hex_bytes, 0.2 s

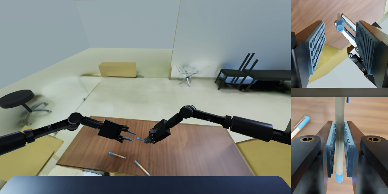R 5 668 343, -57 82 0, 0 0 100, 9. L -94 616 344, 82 57 0, 40 -58 71, 33. Base. Camera 820, 0 63 78, 100 1 0

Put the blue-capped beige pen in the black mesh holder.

800800800800800800ECF8178068D17F8803808A7C800800800
